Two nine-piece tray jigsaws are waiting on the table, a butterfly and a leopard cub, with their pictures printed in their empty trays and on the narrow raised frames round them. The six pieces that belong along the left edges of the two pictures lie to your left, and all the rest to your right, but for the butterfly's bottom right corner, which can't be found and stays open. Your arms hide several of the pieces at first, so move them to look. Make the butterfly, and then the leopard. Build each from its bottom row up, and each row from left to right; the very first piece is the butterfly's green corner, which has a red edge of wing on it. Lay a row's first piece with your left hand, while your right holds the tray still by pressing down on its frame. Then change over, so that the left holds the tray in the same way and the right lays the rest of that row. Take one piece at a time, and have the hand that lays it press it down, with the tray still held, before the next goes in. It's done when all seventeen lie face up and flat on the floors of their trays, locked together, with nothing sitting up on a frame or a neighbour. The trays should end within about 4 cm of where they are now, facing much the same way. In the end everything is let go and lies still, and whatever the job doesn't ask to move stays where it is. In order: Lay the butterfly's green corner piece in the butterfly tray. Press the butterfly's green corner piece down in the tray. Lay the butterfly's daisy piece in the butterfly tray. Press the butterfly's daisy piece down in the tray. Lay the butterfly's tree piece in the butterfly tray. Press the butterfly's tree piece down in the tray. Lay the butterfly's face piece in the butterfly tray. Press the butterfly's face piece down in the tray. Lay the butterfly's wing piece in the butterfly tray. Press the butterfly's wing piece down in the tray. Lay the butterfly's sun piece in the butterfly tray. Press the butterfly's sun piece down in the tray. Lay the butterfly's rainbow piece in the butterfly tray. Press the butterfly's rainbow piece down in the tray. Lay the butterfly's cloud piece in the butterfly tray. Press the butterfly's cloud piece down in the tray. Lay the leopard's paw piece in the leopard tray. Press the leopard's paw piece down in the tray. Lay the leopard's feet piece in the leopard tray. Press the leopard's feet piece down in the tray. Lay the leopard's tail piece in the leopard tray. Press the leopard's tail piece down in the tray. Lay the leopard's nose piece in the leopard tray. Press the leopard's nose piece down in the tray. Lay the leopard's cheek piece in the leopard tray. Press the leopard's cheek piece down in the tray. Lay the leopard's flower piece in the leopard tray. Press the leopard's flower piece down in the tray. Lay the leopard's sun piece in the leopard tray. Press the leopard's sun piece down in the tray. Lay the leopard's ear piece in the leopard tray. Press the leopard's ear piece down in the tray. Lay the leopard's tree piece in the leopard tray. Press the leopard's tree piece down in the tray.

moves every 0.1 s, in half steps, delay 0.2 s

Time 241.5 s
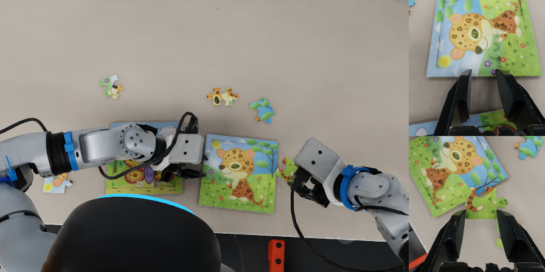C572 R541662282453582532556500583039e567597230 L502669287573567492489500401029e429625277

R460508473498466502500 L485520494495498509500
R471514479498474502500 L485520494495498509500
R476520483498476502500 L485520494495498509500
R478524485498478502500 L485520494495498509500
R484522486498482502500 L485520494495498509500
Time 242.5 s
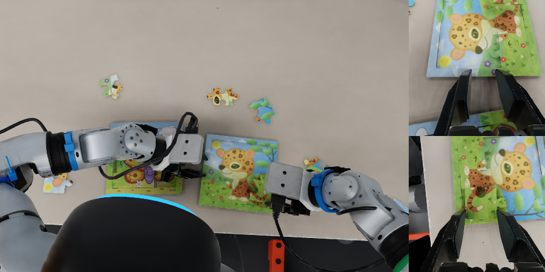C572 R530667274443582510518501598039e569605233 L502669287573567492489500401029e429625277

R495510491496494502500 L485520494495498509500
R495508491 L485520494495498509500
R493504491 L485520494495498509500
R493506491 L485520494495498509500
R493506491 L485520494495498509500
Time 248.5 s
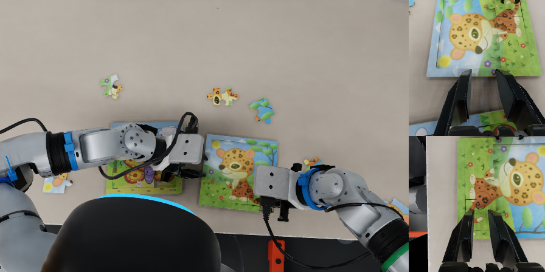C572 R525669274442582506512501599017e569610234 L502669287573567492489500401029e429625277

R507512493496502497500 L485520494495498509500
R507512493494504497500 L485520494495498509500
R509514491494504497500 L485520494495498509500
R507512489494502497500 L485520494495498509500
R504512487496502497500 L485520494495498509500
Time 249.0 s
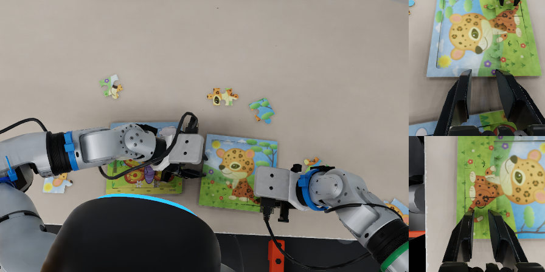C572 R526670274442581506512501599017e569610234 L502669287573567492489500401029e429625277

R504512483494502497500 L485520494495498509500
R504512479494502497500 L485520494495498509500
R501512476492502499500 L485520494495498509500
R501512474492502499500 L485520494495498509500
R501512476490502499500 L485520494495498509500
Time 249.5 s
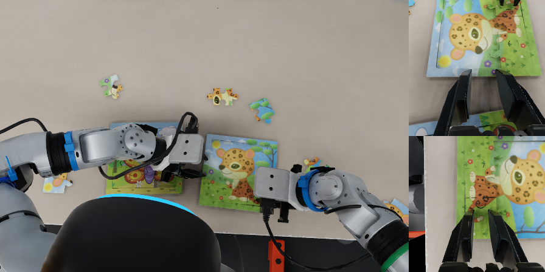C572 R526670274443582507512499599017e569610234 L502669287573567492489500401029e429625277

R501512478490502499500 L485520494495498509500
R502512480490502497500 L485520494495498509500
R502512480490502497500 L485520494495498509500
R502512480490502499500 L485520494495498509500
R504512479490500499500 L485520494495498509500
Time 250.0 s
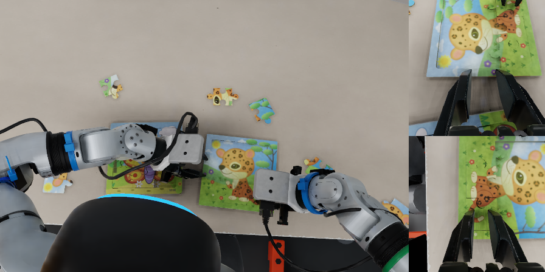C572 R526670273443582508512499599017e569609233 L502669287573567492489500401029e429625277

R502512482490500499500 L485520494495498509500
R504512481490502499500 L485520494495498509500
R504512481490502499500 L485520494495498509500
R502512482490502499500 L485520494495498509500
R504512481490502499500 L485520494495498509500
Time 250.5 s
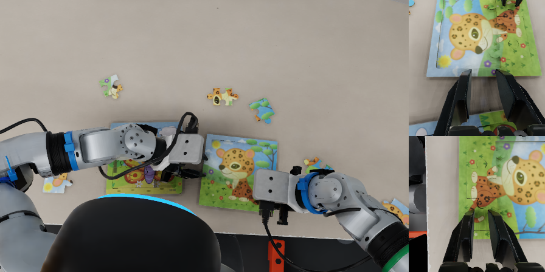C572 R525670273443582508512499599017e569610234 L502669287573567492489500401029e429625277

R504512481490502499500 L485520494495498509500
R504512481490502499500 L485520494495498509500
R500502496494500499500 L485520494495498509500
R494490513498500500500 L485520494495498509500
R500478516499500510500 L485520494495498509500
R506468517502500520500 L485520494495498509500
R528478533503498528514 L494508497497498504500
R544492549504498532514 L500496500498500502500
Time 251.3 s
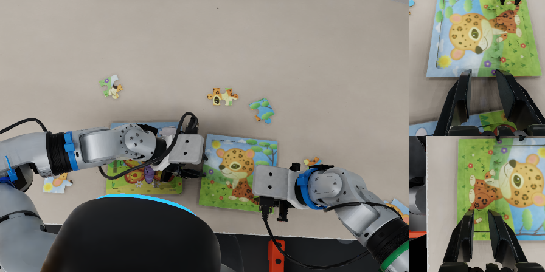C572 R525668274441580506511501599017e569611235 L502669287573567492489500401029e429625277

R556504560506500532508 L506488503500500498500
R543502539504500520500 L504476503500498500500
R525498519503502508500 L504464501500496500500
R511494505 L486450516500488502500
R501492506 L467446530500480504500
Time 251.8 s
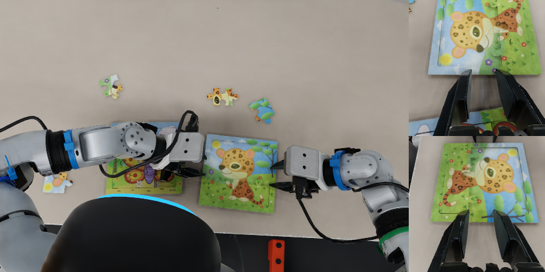C572 R533668282426567506510502600030e568619238 L502668288572569492489499401029e428624277

R501492506 L449462545500478504520
R501494506 L447476547500482502520
R500496504 L446488549500484502511
R500498502 L444490553500484502500
R500498502 L442492555502484502500
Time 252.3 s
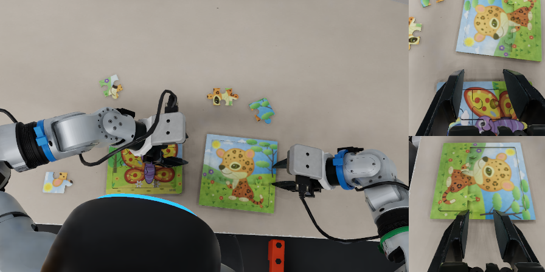C572 R533668283426567507510501599030e568619238 L492662295568573501503499400048e423617275

L441492558504484501500
L441492558502484502500
L439492560502482504500
L439494560502482504500
L435492560504482503500
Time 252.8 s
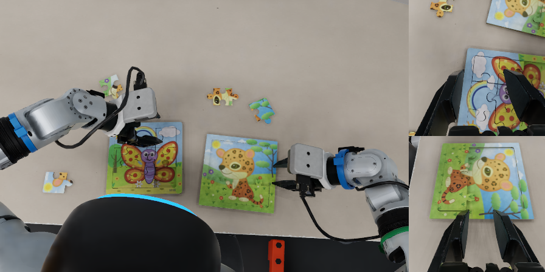C572 R533667283426567507510501599030e568618238 L479662306565576508515497401048e419614272

L435490562504484503500
L433490563505484505500
L433490563503482506500
L435492560503482506500
L438494556500484504500
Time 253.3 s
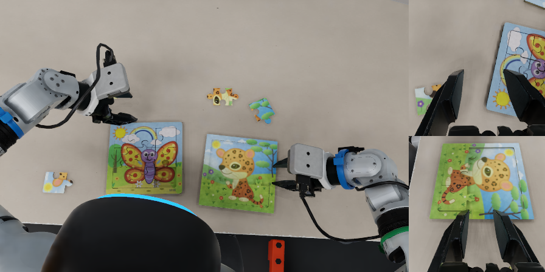C572 R533667283426567507510501599030e568618238 L465662317560578516528498404048e419612272

L457494540502490504500
L464502533502490504500
L469506528502490504500
L471508530502488504500
L475506525502490504500
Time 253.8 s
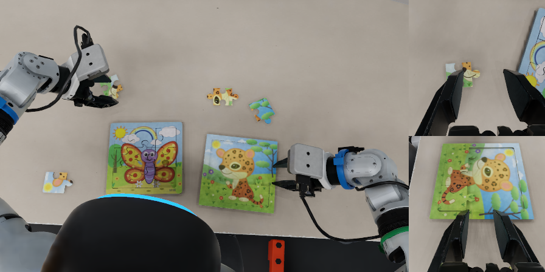C572 R533667283426567507510501599030e568618238 L455663326556581520537498407048e421613274

L478504521502492502500
L484500518
L486500516504496501500
L490504515504496501500
L490506513502494502500
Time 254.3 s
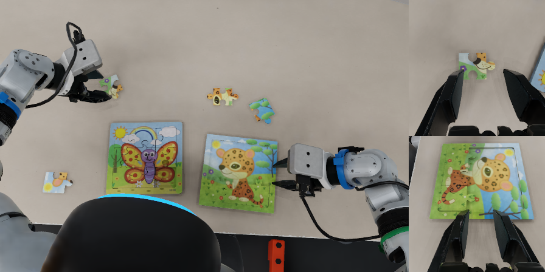C572 R533667283426567507510501599030e568618238 L451665329553582523543498410048e423615275

L490508513502494502500
L489504511
L493500509
L495496507
L497496504
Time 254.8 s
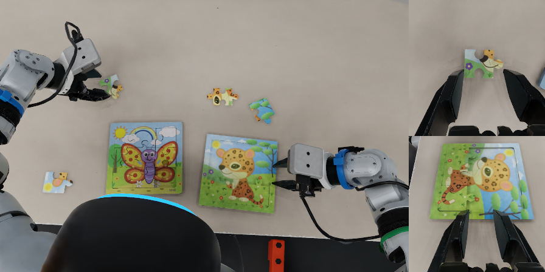C572 R533667283426567507510501599030e568618238 L449667331551582525546498411048e424616276

L497496504
L499496504
L496496502
L498498502
hold
